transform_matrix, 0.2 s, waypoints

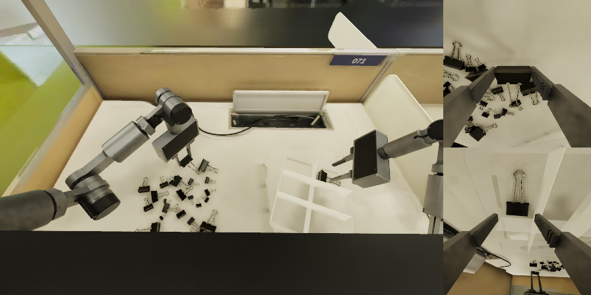R 480 -400 75, 17 27 -95, -93 35 -7, 57. L 545 157 53, 0 0 -100, 77 -63 0, 50. Base. Head 0 54. Camera 147 -1 694, 58 2 -82, 1 -100 -1
right matrix: -0.317 -0.933 0.173 0.480 -0.895 0.354 0.271 -0.400 -0.314 -0.069 -0.947 0.075; gripper: 0.057
left matrix: 0.632 0.775 0.001 0.545 0.775 -0.632 0.002 0.157 0.002 0.000 -1.000 0.053; gripper: 0.050
base: 0.000 0.000 0.000
head: 0.000 0.947

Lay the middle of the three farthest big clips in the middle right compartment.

right matrix: -0.318 -0.929 0.190 0.480 -0.893 0.361 0.268 -0.396 -0.317 -0.085 -0.945 0.086; gripper: 0.056
left matrix: 0.633 0.774 0.005 0.545 0.774 -0.633 -0.003 0.148 0.001 0.006 -1.000 0.062; gripper: 0.009
base: 0.000 0.000 -0.001
